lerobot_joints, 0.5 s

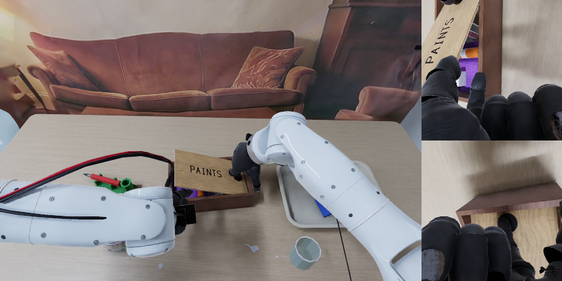R joints -52 -64 48 -81 -72 -44 48, 507 -140 87, -28 -19 -94, -77 -53 34, 68, tips -15 -108 197, -9 -191 202, -6 -136 119, 4 -134 105, 26 -135 103. L joints 16 -54 18 -115 -128 -11 78, 418 48 125, 85 -47 -24, -3 41 -91, 31, tips 14 132 192, 18 174 190, -1 143 106, 14 142 90, 39 133 86. Camera 89 -14 686, 69 0 -73, -1 -100 -1
{"right_j1.pos": -52.3, "right_j2.pos": -64.1, "right_j3.pos": 47.5, "right_j4.pos": -81.4, "right_j5.pos": -72.0, "right_j6.pos": -44.3, "right_j7.pos": 48.2, "right_grip.pos": 75, "right_thumb_x.pos": -15.1, "right_thumb_y.pos": -108.1, "right_thumb_z.pos": 197.0, "right_index_x.pos": -9.5, "right_index_y.pos": -191.4, "right_index_z.pos": 201.9, "right_middle_x.pos": -5.7, "right_middle_y.pos": -135.8, "right_middle_z.pos": 118.8, "right_ring_x.pos": 4.1, "right_ring_y.pos": -134.5, "right_ring_z.pos": 105.0, "right_little_x.pos": 25.6, "right_little_y.pos": -135.4, "right_little_z.pos": 102.9, "left_j1.pos": 16.2, "left_j2.pos": -53.6, "left_j3.pos": 18.4, "left_j4.pos": -115.3, "left_j5.pos": -128.1, "left_j6.pos": -11.3, "left_j7.pos": 78.4, "left_grip.pos": 33, "left_thumb_x.pos": 13.7, "left_thumb_y.pos": 132.1, "left_thumb_z.pos": 192.4, "left_index_x.pos": 17.6, "left_index_y.pos": 174.2, "left_index_z.pos": 189.7, "left_middle_x.pos": -1.5, "left_middle_y.pos": 142.7, "left_middle_z.pos": 106.0, "left_ring_x.pos": 14.2, "left_ring_y.pos": 142.4, "left_ring_z.pos": 90.1, "left_little_x.pos": 39.4, "left_little_y.pos": 133.1, "left_little_z.pos": 85.8}

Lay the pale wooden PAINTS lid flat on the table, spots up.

{"right_j1.pos": -50.6, "right_j2.pos": -62.5, "right_j3.pos": 44.3, "right_j4.pos": -81.3, "right_j5.pos": -69.8, "right_j6.pos": -42.6, "right_j7.pos": 47.2, "right_grip.pos": 78, "right_thumb_x.pos": -15.0, "right_thumb_y.pos": -108.2, "right_thumb_z.pos": 197.0, "right_index_x.pos": -9.4, "right_index_y.pos": -191.3, "right_index_z.pos": 201.9, "right_middle_x.pos": -5.7, "right_middle_y.pos": -135.8, "right_middle_z.pos": 118.8, "right_ring_x.pos": 4.1, "right_ring_y.pos": -134.5, "right_ring_z.pos": 105.0, "right_little_x.pos": 25.6, "right_little_y.pos": -135.4, "right_little_z.pos": 102.9, "left_j1.pos": 13.5, "left_j2.pos": -59.0, "left_j3.pos": 19.1, "left_j4.pos": -104.7, "left_j5.pos": -132.7, "left_j6.pos": -7.7, "left_j7.pos": 73.1, "left_grip.pos": 36, "left_thumb_x.pos": 13.9, "left_thumb_y.pos": 132.1, "left_thumb_z.pos": 192.4, "left_index_x.pos": 17.7, "left_index_y.pos": 174.0, "left_index_z.pos": 189.5, "left_middle_x.pos": -1.5, "left_middle_y.pos": 142.7, "left_middle_z.pos": 105.9, "left_ring_x.pos": 14.2, "left_ring_y.pos": 142.5, "left_ring_z.pos": 90.1, "left_little_x.pos": 39.4, "left_little_y.pos": 133.2, "left_little_z.pos": 85.8}
